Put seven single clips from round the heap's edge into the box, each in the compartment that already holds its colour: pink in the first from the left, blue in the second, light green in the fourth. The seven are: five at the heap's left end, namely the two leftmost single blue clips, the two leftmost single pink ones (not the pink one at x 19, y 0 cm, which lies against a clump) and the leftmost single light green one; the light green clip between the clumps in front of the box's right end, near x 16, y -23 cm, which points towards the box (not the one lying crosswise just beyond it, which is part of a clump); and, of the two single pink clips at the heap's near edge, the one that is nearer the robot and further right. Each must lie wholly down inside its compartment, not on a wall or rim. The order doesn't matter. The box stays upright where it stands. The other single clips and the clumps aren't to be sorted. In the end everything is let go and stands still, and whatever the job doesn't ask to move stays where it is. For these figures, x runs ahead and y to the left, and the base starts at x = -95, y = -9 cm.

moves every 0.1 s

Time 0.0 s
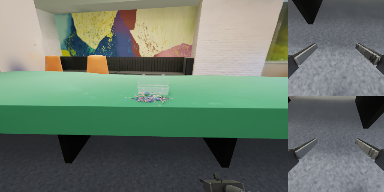C519 R597681385498567574600501501092e603641257 L401694369498567574600501502092e400644240 E500519

L500500501e500500502 B500500502
L501495507500499498500e499500508
L503493512498498496500e498499517
L505489518497497495500e497498525
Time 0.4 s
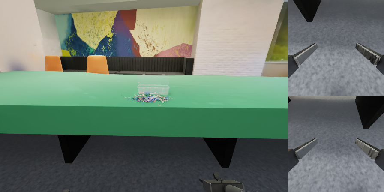C519 R597681385498567574600501501092e603641257 L402693371499570572600497504092e399643245 E500519

L507486521496497494500e496496532
L509482523494497492500e495494538
L510477525493496491500e494490544
L512471525492496491500e493486548
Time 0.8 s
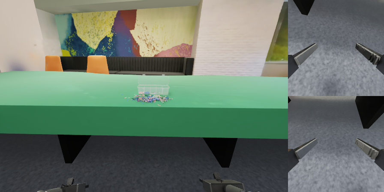C519 R597681385498567574600501501092e603641257 L407687379505577563598485511092e397640261 E500519

L514467523491497491500e493482549
L515460520490497492500e492477552
L514454516489498493500e492472552
L512449511489499493500e492467551
